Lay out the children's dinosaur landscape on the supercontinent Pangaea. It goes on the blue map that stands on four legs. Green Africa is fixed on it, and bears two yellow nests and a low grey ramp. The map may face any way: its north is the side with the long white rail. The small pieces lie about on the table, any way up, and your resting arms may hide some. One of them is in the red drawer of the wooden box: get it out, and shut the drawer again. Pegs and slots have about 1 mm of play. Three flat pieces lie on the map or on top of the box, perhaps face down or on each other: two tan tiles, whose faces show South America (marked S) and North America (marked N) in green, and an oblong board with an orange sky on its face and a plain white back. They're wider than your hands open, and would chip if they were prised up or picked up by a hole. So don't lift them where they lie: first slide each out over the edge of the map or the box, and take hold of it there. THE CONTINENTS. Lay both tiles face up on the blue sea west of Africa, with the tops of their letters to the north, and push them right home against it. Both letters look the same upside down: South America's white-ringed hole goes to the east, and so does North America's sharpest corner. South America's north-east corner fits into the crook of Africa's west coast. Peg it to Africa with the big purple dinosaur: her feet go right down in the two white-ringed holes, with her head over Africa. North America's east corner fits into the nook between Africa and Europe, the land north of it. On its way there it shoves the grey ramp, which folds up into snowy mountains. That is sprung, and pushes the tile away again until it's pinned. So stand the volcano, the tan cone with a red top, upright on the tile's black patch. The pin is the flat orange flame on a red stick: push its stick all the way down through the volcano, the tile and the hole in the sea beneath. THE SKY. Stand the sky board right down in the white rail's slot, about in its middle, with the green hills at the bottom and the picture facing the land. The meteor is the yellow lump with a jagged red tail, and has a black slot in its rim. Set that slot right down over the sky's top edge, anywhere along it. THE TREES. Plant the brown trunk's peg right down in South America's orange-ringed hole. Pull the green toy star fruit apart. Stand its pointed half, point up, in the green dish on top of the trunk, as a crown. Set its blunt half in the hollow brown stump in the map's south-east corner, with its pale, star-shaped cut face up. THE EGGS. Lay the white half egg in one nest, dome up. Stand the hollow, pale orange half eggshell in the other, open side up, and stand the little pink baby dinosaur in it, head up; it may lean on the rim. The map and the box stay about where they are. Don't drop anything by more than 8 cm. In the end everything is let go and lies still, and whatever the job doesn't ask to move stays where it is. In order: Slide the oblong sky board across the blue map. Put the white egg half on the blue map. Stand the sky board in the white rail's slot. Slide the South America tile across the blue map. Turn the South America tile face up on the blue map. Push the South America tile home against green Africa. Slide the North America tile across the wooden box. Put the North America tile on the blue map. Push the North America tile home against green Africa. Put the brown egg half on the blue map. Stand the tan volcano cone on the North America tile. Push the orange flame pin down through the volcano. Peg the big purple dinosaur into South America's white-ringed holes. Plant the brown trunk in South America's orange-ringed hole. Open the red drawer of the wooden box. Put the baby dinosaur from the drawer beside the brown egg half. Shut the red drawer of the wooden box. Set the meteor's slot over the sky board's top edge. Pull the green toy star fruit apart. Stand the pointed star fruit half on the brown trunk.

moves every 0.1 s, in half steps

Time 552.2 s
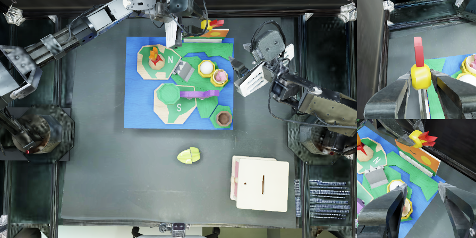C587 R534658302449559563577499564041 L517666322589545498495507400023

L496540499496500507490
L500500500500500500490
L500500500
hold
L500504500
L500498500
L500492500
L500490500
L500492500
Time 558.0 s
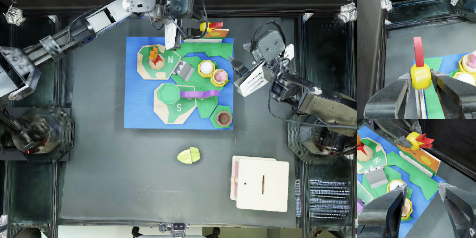C587 R534658302449559563577499564041 L517666320589546498494507400023

L499540499496500507490
L497540497496500507490
L497538497496500507490
L499538499496500507490
L500538497496500504490
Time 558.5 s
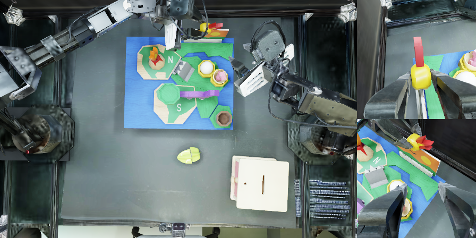C587 R534658302449559563577499564041 L517668321588547498494507400023

L499528496
L500500500500500500490
L500500500
hold
hold
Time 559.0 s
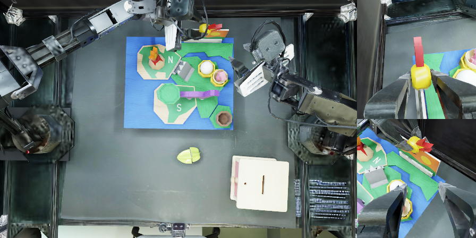C587 R534658302449559563577499564041 L517670321588547498495505400023

L500500500500500500514
L500500500500500500513
L500500500500500500510
hold
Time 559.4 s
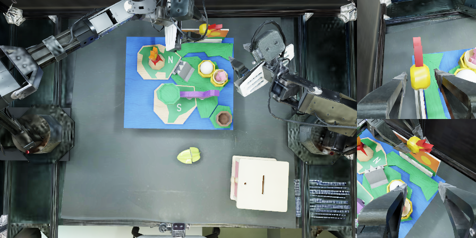C587 R534658302449559563577499564041 L517670321588547498495505400035

hold
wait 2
L487484501
L476468501
L459442504
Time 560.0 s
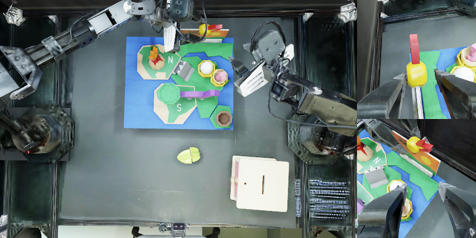C587 R534658302449559563577499564041 L515670319587549496494504400035

L449416508
L462432509
L477460511
L489482508
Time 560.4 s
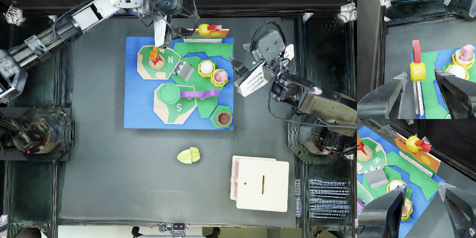C587 R534658302449559563577499564041 L510662320588548497494505400035

L491484506
L493482507
L494484506
L496492504
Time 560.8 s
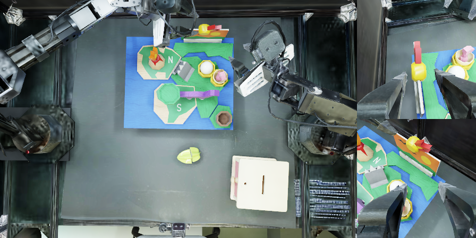C587 R534658302449559563577499564041 L510661320588547497494505400035

L496494504
hold
hold
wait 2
R482498484497494491500
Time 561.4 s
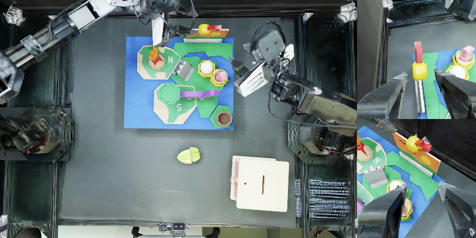C587 R534658302449559563577499564041 L509660321588547498495505400035

R462500470495490483500
R443498450492484477500
R437498438492482474500
R448496444493484479500
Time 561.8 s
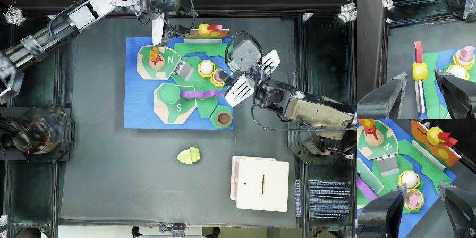C587 R526660294454569556571490570041 L509660321588547498495505400035

R453500440492482480508
R454502436493480479508
R458502440492482480505
R461506434492480480500
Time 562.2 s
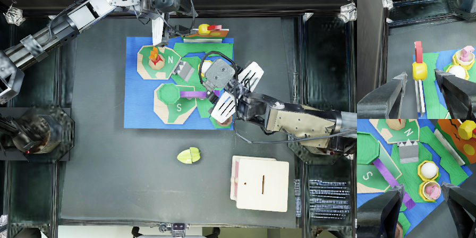C587 R519662283459578547560484578048 L509660321588547498495505400035

R464512429492480480500
R468510433493480482500
R470512429493478482507
R473516429493478482507
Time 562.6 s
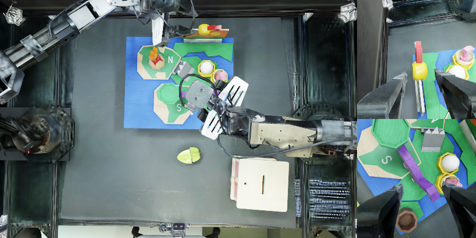C587 R515665274464584540550481585051 L509660321588547498495505400035

R477516433493478484500
R480518430493478484500
R481522426492476483500
R483520430493478484500
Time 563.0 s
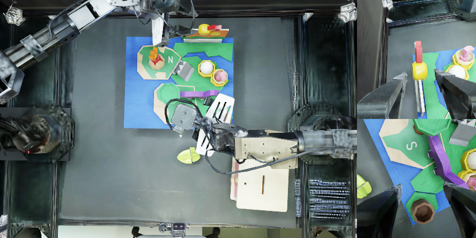C587 R512671262470590532535479591054 L509660321588547498495505400035

R487522429493476484505
R488524428492476483505
R491524431493478484500
R494524428492476486500
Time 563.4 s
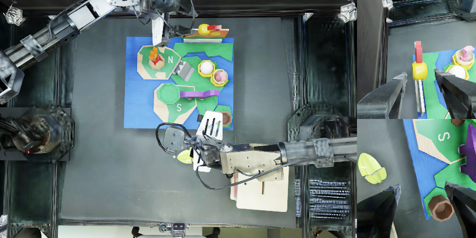C587 R510678249478595524518480596058 L509660321588547498495505400035

R495528426492476486500
R497526431492476486500
R497530431493476484500
R499530436493478487500
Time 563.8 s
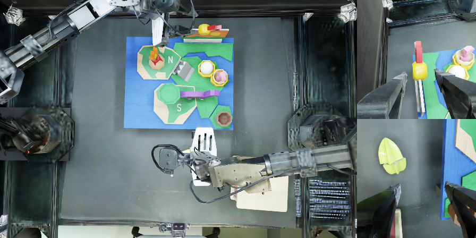C587 R510685238486597518502482598058 L509660321588547498495505400035

R501528443494482489500
R501522452494484491500
R496518467496490496500
R495516480496494499500
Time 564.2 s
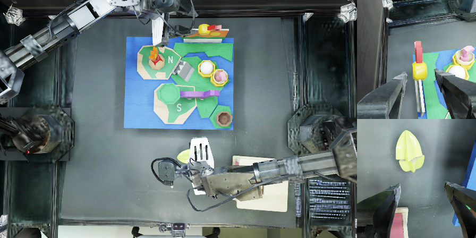C587 R511691231491598515493484599058 L509660321588547498495505400035

R493514490
R494510491
R497510494
R501512496
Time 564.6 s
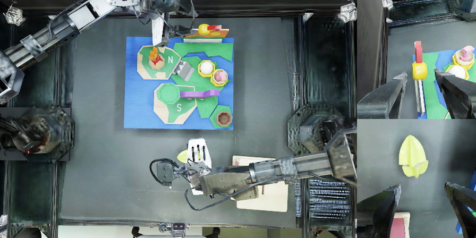C587 R509694230491599514492485599058 L509660321588547498495505400035

R503514494497498500500
R504514496
R504508496
R506504497
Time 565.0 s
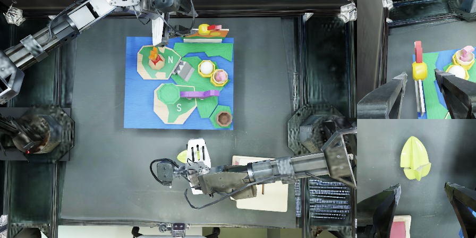C587 R509697230491599513492486599058 L509660321588547498495505400035

R504498499
R506498497
R506498497
R501496499
R501494499
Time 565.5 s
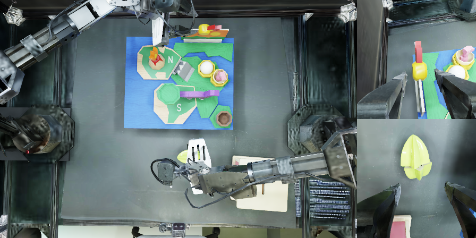C587 R510697230491599513492486599058 L509660321588547498495505400035

R501494499
R501496499
R499494499
R499494499
R499494499
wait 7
R499526501501496504500
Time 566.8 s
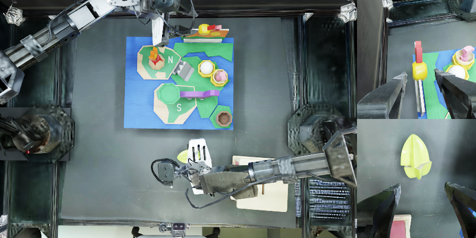C587 R510697230490599513491486599058 L509660321588547498495505400035

R497552503500496508500
R499568504501494510500
R498576507501496510500
R498574507
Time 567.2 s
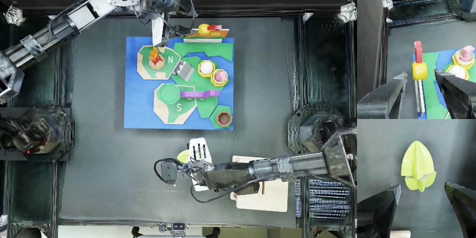C587 R509706230482598512489486598058 L509660321588547498495505400035

R498568507
R500546506
R504530507
R504520507
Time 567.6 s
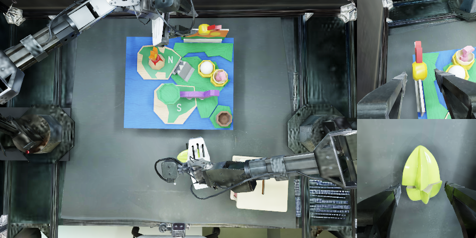C587 R508711230481598512488486598058 L509660321588547498495505400035

R507518507501502496500
R506516506501502496460
R506516506501502496460
R504512504501502496460
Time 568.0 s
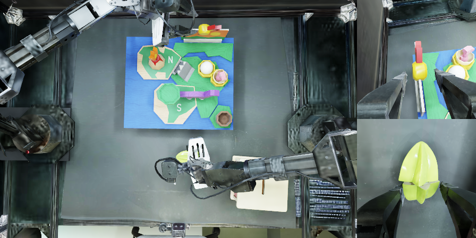C587 R508711230482598512488486598045 L509660321588547498495505400035

R504510504501502496460
R504510504501502496460
R504510504500502497460
R503490503
R504472504
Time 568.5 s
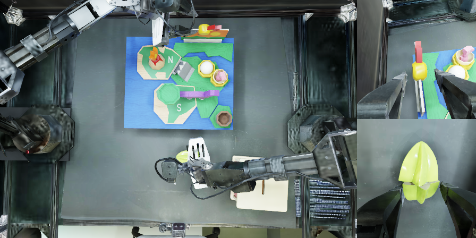C587 R508711230482598512488485598045 L509660321588547498495505400035

R503442506
R494414503
R486426500
R486452500498500507490
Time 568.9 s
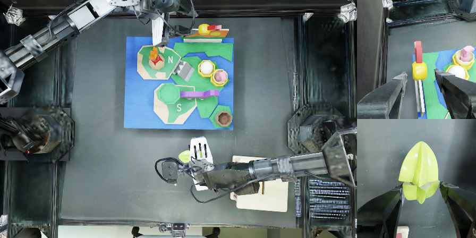C587 R510704231486598514489485598045 L509660321588547498495505400035

R486472497
R484476498497500506490
R484476498497500506490
R486476497498498507490
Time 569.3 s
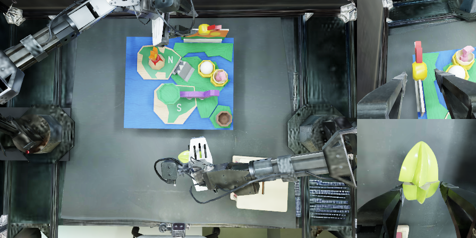C587 R510703231486598513489485598045 L509660321588547498495505400035

R490482501
R493488498
R496496499
hold
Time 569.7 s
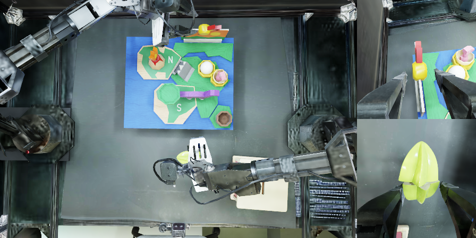C587 R509701230483598513489485598045 L509660321588547498495505400035

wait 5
R500506500
R500512500
R503518500
R504520501
R507526502
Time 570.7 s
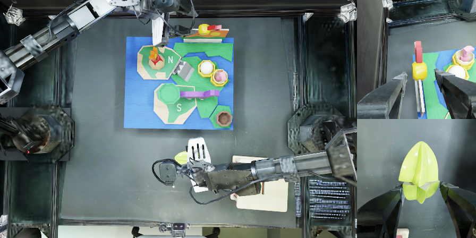C587 R507701230481597512488485598045 L509660321588547498495505400035

R511532503502502493490
R514538503502502493490
R514538503502502493490
R515538504502502493490
